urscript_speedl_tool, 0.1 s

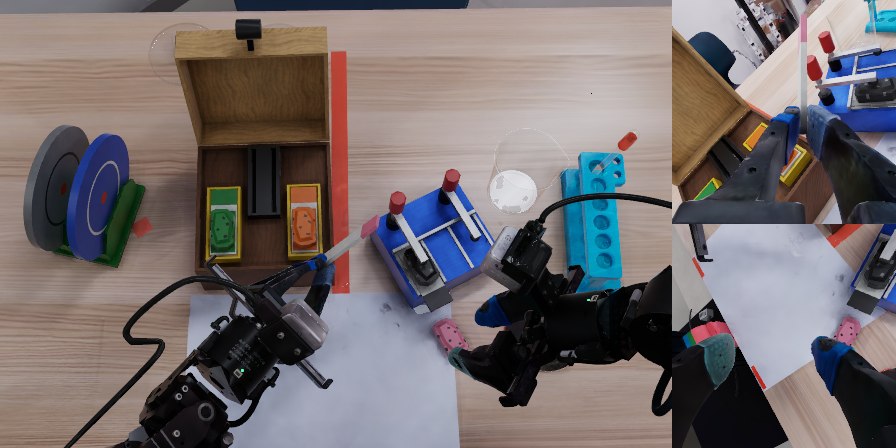R 123 740 177, -67 73 10, 51 36 78, 50. L -11 755 254, 62 13 77, 65 47 -60, 4. Camera 901, 0 93 36, 100 0 0

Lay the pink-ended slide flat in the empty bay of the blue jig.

speedl(in_tool([0.000, 0.000, 0.000, 0.00, 0.00, 0.00]), a=5) # right
rq_move(118) # right
speedl(in_tool([0.053, 0.129, -0.002, -0.57, 0.84, 0.81]), a=5) # left
rq_move(255) # left
